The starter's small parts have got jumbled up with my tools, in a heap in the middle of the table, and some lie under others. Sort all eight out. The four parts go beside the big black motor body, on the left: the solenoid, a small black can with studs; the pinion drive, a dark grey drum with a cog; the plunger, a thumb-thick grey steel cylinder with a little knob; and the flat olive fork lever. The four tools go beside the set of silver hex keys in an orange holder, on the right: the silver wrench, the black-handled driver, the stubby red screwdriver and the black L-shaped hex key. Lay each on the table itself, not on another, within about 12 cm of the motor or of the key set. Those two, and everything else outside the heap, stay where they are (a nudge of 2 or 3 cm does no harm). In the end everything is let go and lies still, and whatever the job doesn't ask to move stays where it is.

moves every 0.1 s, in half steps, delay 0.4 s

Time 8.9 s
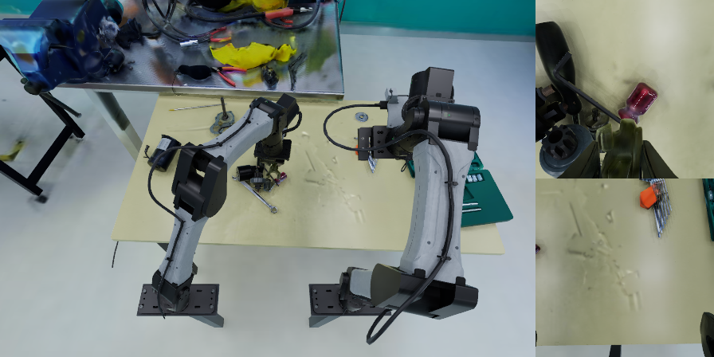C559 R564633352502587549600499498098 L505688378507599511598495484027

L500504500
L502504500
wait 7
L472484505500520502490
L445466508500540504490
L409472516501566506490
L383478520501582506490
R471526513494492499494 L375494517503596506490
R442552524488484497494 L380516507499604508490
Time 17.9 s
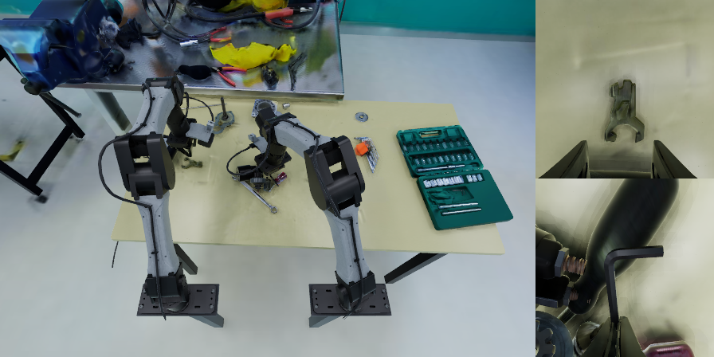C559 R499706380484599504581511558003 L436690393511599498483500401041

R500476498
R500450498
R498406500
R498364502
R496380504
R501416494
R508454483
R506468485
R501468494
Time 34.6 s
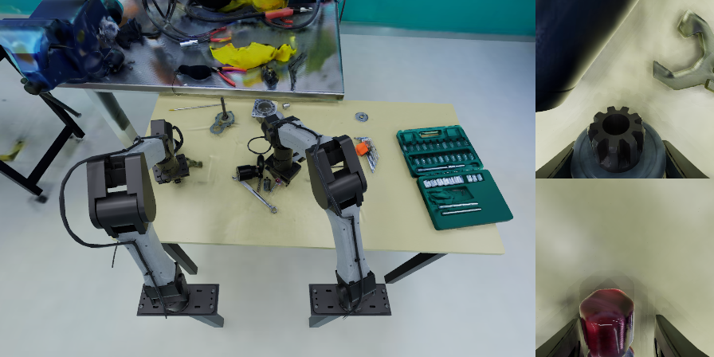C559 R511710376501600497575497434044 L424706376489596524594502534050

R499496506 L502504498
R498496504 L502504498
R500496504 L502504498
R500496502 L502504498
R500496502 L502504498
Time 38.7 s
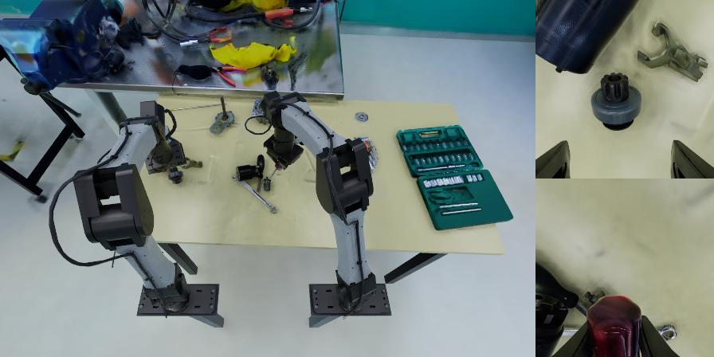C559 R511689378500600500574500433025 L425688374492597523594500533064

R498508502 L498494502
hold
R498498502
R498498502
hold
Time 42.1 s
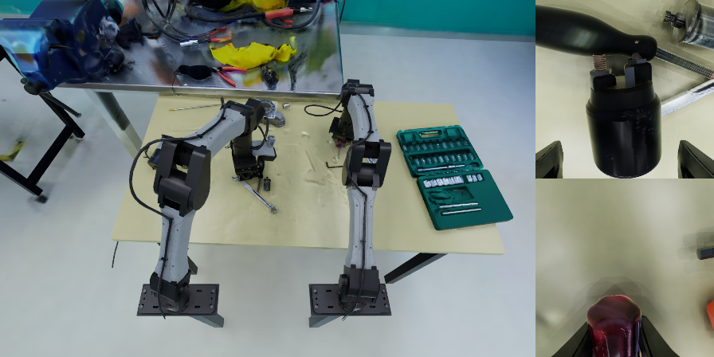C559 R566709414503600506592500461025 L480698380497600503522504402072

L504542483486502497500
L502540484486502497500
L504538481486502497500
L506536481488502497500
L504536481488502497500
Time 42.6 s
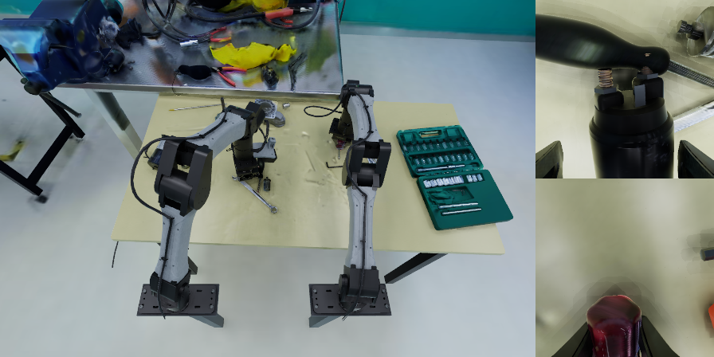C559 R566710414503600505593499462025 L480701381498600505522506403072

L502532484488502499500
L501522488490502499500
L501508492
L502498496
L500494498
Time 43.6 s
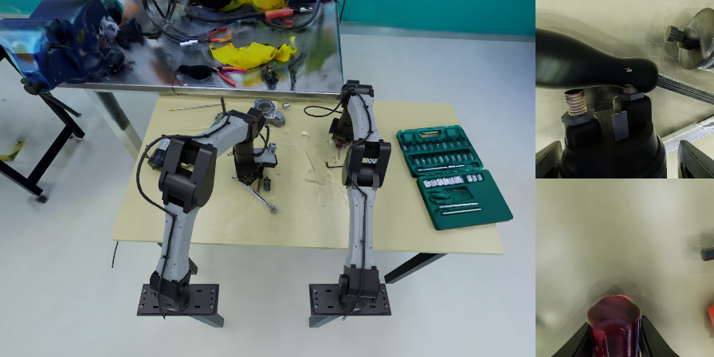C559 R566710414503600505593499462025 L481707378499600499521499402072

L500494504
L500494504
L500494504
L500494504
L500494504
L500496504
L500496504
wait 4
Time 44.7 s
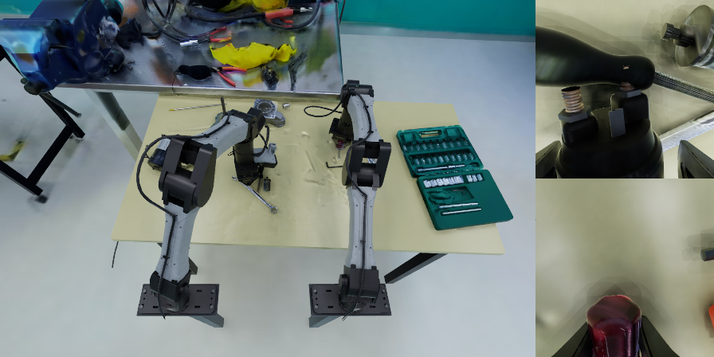C559 R566710414503600505593499463025 L481706378499600499521499402072

R500496500
R500490500
R500490500500500502516 L500500500502500500460
R500490500500500500516 L500500500502500500460
R502490500500500500514 L500500498500500500460
R502492500 L500500498500500500460
R502494500 L500500498500500500460
R502496498
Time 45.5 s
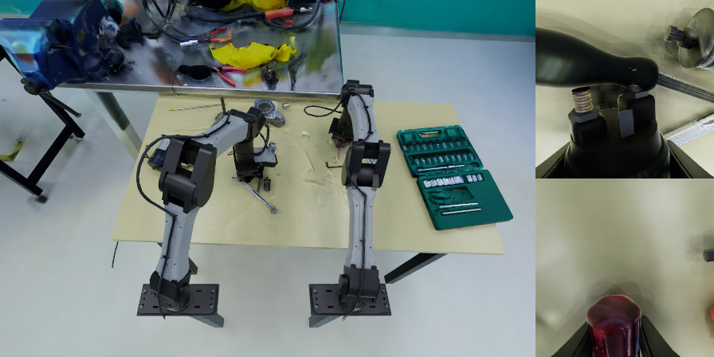C559 R566710414502600505593500463039 L481706379499600499521499402054

R502464498506502499500 L500484498
R502430500514502499500 L500468498
R502386502524502497500 L500440498
R503340514536502496500 L500410500
R503356526536502496500 L503416506
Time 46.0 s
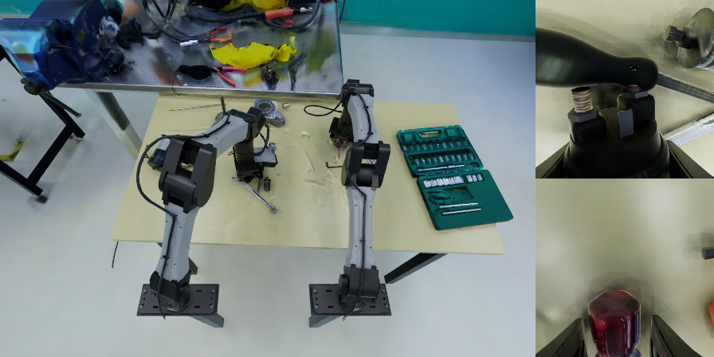C559 R566710414502600504593500463039 L481706379499600499521499402054

R503394526530502497500 L503436506
R502444516518502498500 L498460496
R501472510510502499500 L497470494
R501472510510502499500 L500470502
R501468512510502501500 L503474508508500497490
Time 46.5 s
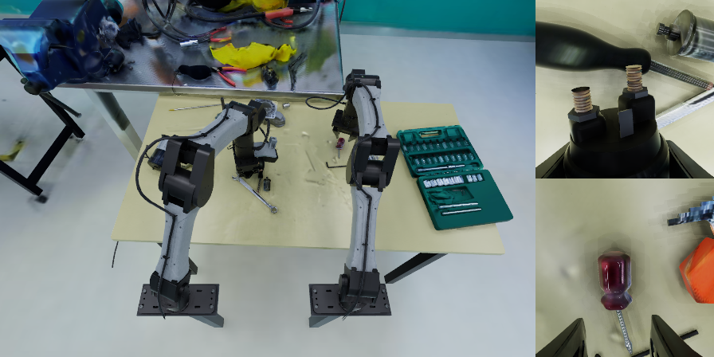C559 R566694413503599513593502463039 L481699379499600498521499402054

R501470510510502501500 L505482510508500497490
R501470510510500499500 L503494508
R501474508508500499500 L503504506
R500482504 L503508506
R500494500 L503506506
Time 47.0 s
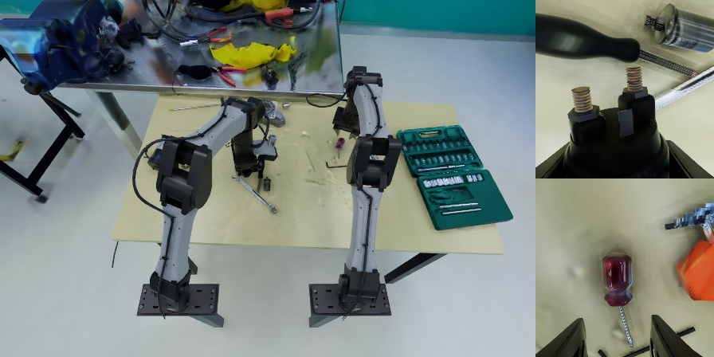C559 R566694413503599514593502463039 L481695378499600498521499402054

L501506506
L500506504
L500506502
L500506502
L500506500
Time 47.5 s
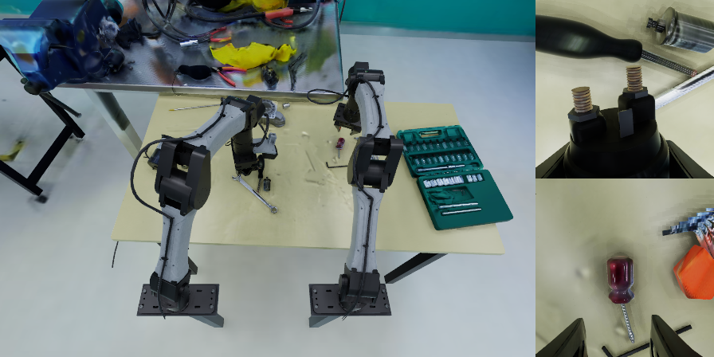C559 R566690414503598517593503463039 L481694378499600499521499402054

L500506500
L500506498
R460500486500494500500 L463490494
R423500474498488498500 L427476490498498502490
R379496460498480498500 L376472483496496502490
R341486464502472498500 L340468475498496504490
R331490462502470496500 L328470468498498504490
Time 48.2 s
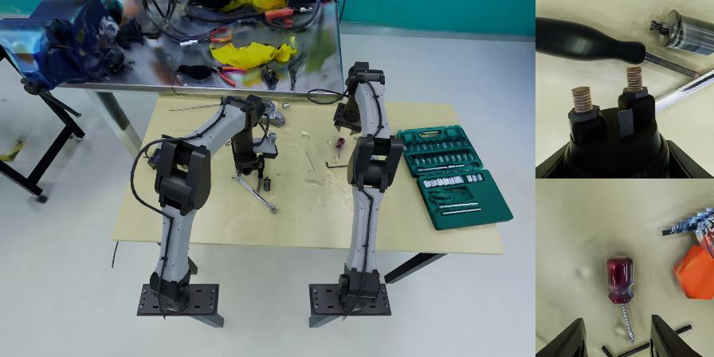C559 R566690413503598517593503463039 L481694379500600500521500402054

R339496457502472496500 L332478468500502504490
R352502453499476494505 L340486469500504504490
R360504450497478494505 L344492468498506504490
R364504454497480494500 L342492468498506504490
R370504451495480492500 L342490468498508504490
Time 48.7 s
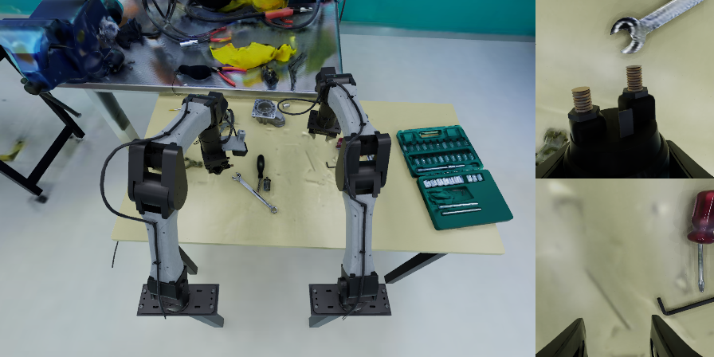C559 R536688403500599515598503482039 L451690377498600499528499404054

R381512456497486492500 L344496466498508502490
R391526461497490492500 L348502466498508502490
R418566468493496491500 L370528471498508502490
R437596478491502489500 L391554481498510502490
R467618493491504489500 L435580493496512500490
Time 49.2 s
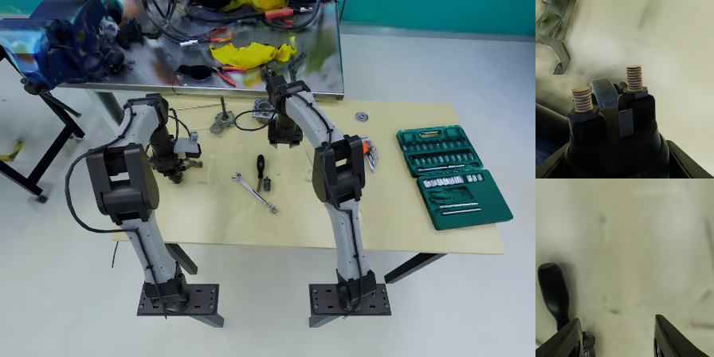C559 R509686395497599516600503498044 L421689373497600498532499405054

R486626503493506489500 L469600495494512499490
R499616506493504491500 L497594492494510497490
R501602510497502492500 L505578491496506496490
R501586508497502492500 L504554496
R503576506497502492500 L504544498
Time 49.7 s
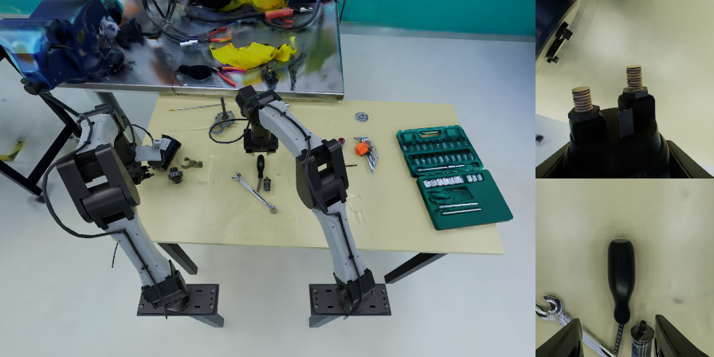C559 R493694390497599515600503502044 L395696369494600500532501405054

R504568504495502492500 L505536493
R508566499495502490500 L509532487494502497490
R510562495493502489500 L510530485491502495490
R509558491491500489500 L510528483491502495490
R511556491491500489500 L508528483491502495490
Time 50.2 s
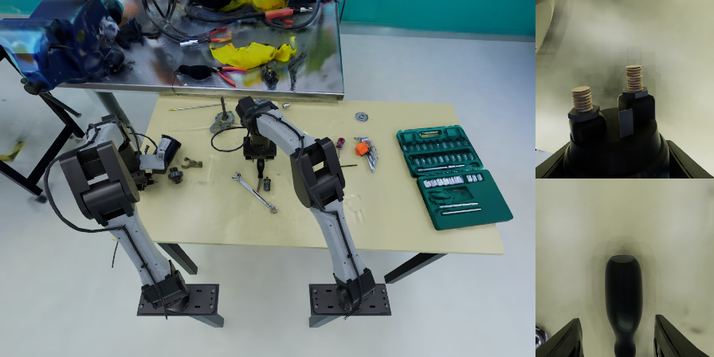C559 R492702392496599516600504502044 L395703370493600501530503405054

R509552491493502489500 L508526483491502495490
R509550491493500491500 L508524485491502495490
R509544491493500491500 L507516489494500497490
R507530491495500494500 L505506493
R504512496 L505506493
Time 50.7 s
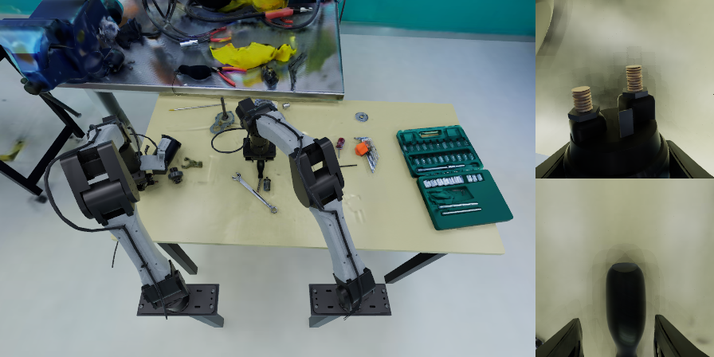C559 R492704393497599516600503502044 L395705369494600500530502404054

R500498500 L503504494
R496494502 L503506494
R496492502 L503504494
R496492502 L505504493
R496492500 L503504494
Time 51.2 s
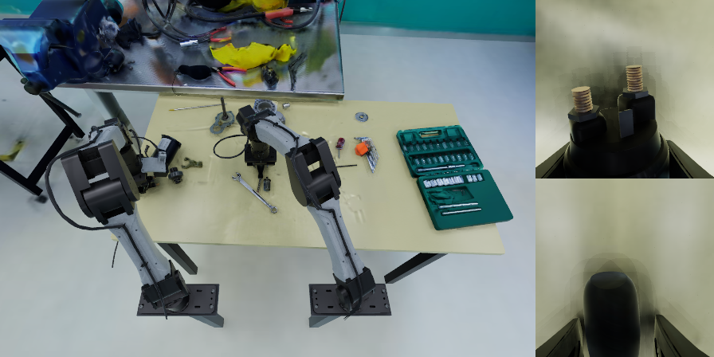C559 R493710392501599513600499501044 L395706369495600499529500404054

R496492500 L503504494
R498492500 L503504494
R498494500 L503504494
R498494500 L503504494
R498494500 L503504494
R498494500 L503504494
R498494500 L504504496
R498494500 L504504496
R498494500 L504504496
R498494500 L504504496
R498494500 L503504494
R498494500 L504504496
R500494500 L504498496
R500494500 L504492496
R500494500500500500460 L504492496498500498514
R500496500500500500460 L502492496498500498513
R500496502500500500473 L502492496498500498512
R500494500500500500473 L497490506
R500496502500500500473 L495490513506502501500
R500496502 L495490513506502501500
R498480502 L497458512506502501500
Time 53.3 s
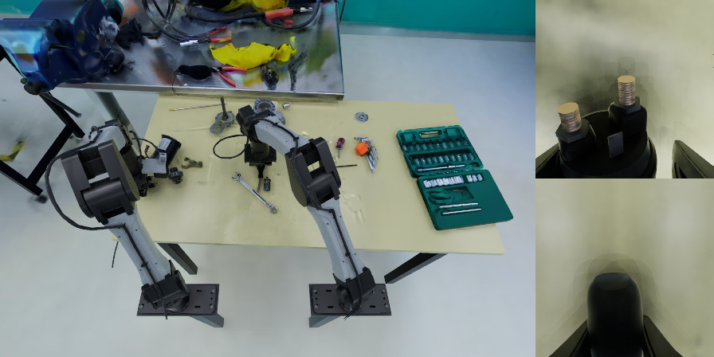C559 R493710392501599513600499501027 L396706366496600495529497404065

R498466502 L497426512506500501500
R500438502 L497386514506500503500
R502420498 L497356514508500503500
R503438494 L497382510509500505500
R507466489 L500418502508500503500
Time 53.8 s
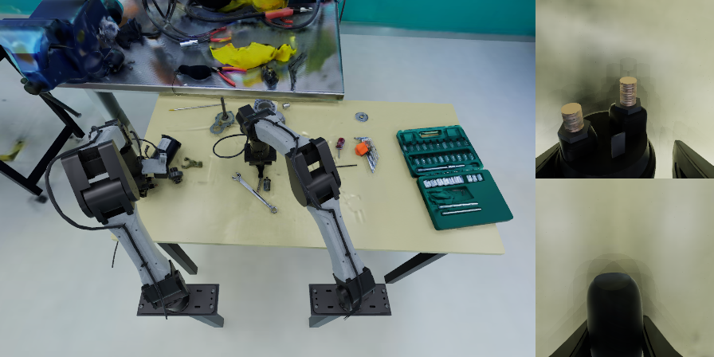C559 R493708392501599513600499501027 L397705366497600494529495405066

R509492487494500497490 L504456496
R507506489494500497490 L502472502
R503506494 L497474510508500503500
R502508498 L495474513511500505500
R500508500 L496474515511500505500
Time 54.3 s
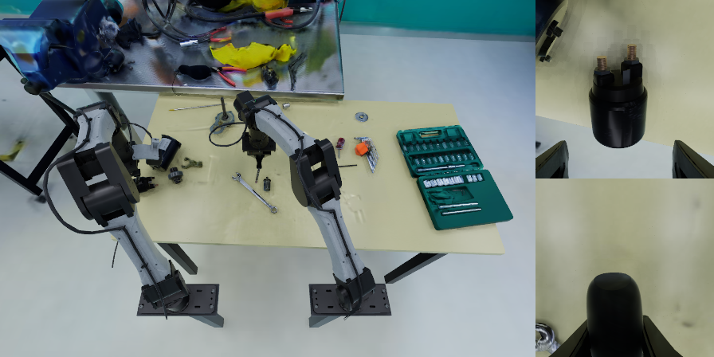C559 R492697393499599515600500501027 L396690367497600495529496405066

R500508500 L496476515511500505500
R500508500 L495482513509500505500
R500508500 L497492510
R500508500 L499500506
R500508500 L498504504
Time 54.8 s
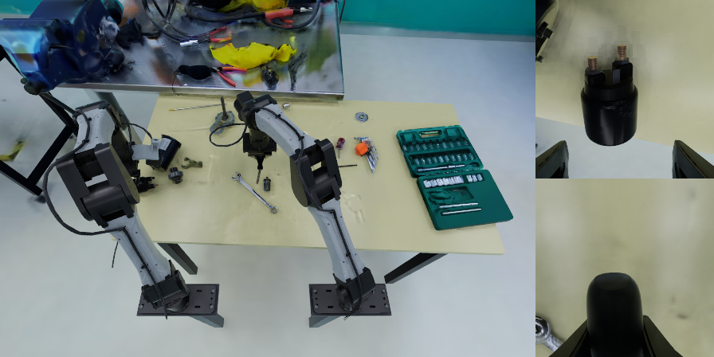C559 R493697392500599513600499501027 L396688367497600495529496404066

R500508500 L496504502
R500508500 L498504500
R500506500
R500506500
R500506500
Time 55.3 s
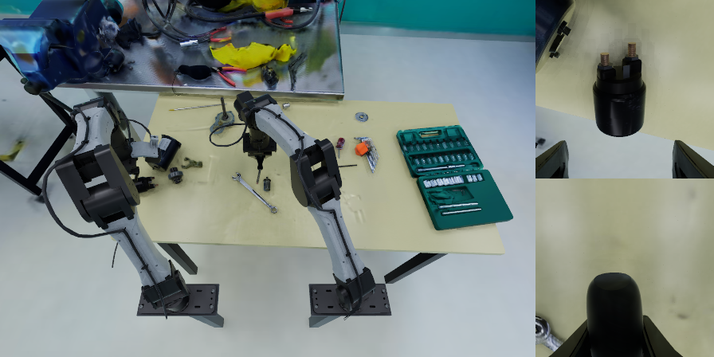C559 R493697392500599513600499501027 L396686368495600498529499404066

R500506500 L500504498
R500506500 L500504498
R500506500 L500502498
R500506500
R500506500
R500506500
R500504500
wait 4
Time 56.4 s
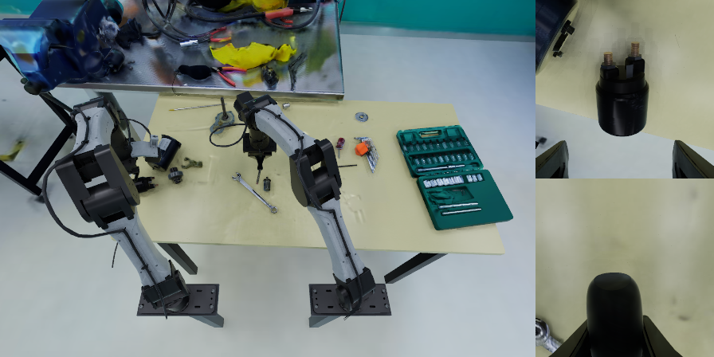C559 R493698392501599513600499501027 L396686368495600498529500404066

R541496506 L540502498502486498500
R582494511 L580502498504470498500
R630490514 L628502494508452497496
R662462529510500503490 L651492498514438497500
R665438541519496506490 L655486504520426498494
R657432542521492508490 L654488508522418496500
R649442539519488506490 L656496508519414492494
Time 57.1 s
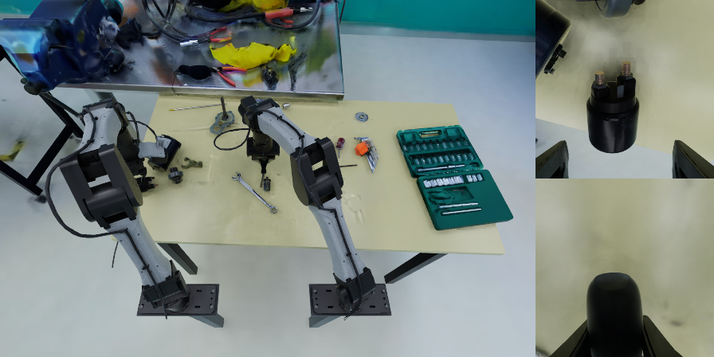C559 R502705390503600506600497500027 L407689367496600495537497407065

R648458529514486503490 L656498508519412490500
R649466522512486501490 L655498506519412488494
R651464520510486499490 L657496505519410488500
R655458524512486499490 L655494506519410486495
R656456526512486499490 L653494506517410486500
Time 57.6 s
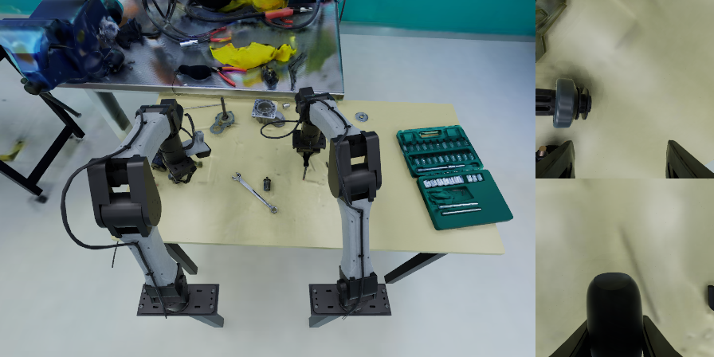C559 R535700397502599511600498495027 L437687366495600501566504425057

R654460526510486499490 L646496513517414486495
R653476520504486500490 L641500519515416486500
R648498512498486498490 L625518519511428489495
R645508505494486501490 L613530518509440491500
R629526500494486501490 L587550523508458495500
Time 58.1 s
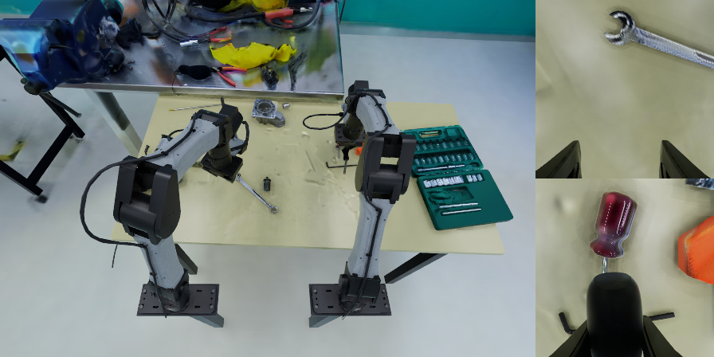C559 R572694403503598518600498495027 L474687364497600508593505464049

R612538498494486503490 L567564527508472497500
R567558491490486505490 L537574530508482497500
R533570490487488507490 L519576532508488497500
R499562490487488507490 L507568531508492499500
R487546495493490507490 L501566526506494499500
